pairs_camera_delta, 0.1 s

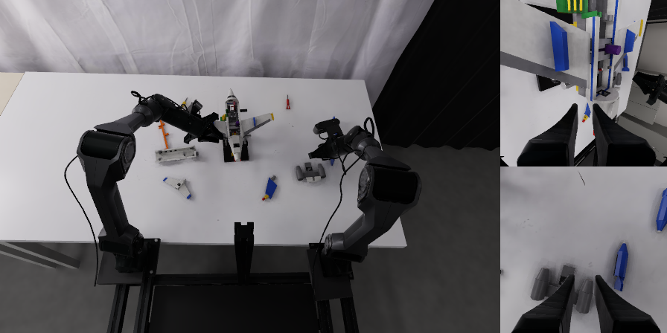R 251 -49 985, -21 11 97, 94 -27 23, 23. L -108 -98 952, 72 33 61, 69 -41 -59, 16. Camera 918, 2 -49 -87

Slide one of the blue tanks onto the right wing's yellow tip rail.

R: position x=+30 y=+6 z=+8 rotation rx=+0.0 ry=+4.8 rz=+5.2 grip=+1 | L: position x=+0 y=+0 z=+0 grip=-1
